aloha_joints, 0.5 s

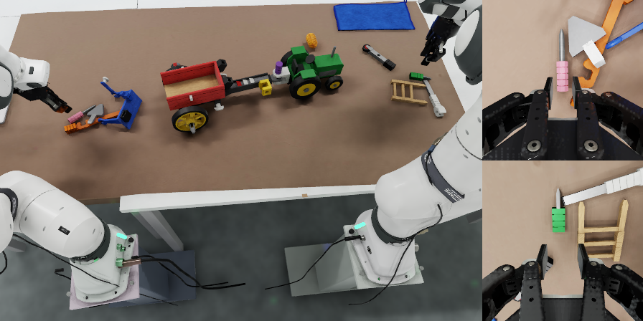R joints 2 6 -26 -123 3 128 81, 509 -630 101, -1 0 -100, -96 27 1, 39. L joints -40 -35 58 -156 24 140 51, 393 526 78, 17 -18 -97, -75 -67 0, 26. Camera -235 17 914, 44 -3 -90, -6 -100 0
[-0.692, -0.612, 1.004, -2.726, 0.427, 2.439, 0.883, 0.30, 0.033, 0.097, -0.460, -2.142, 0.060, 2.228, 1.408, 0.45]

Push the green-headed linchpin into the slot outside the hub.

[-0.694, -0.613, 1.005, -2.726, 0.429, 2.437, 0.880, 0.30, 0.024, 0.131, -0.460, -2.139, 0.092, 2.264, 1.376, 0.45]
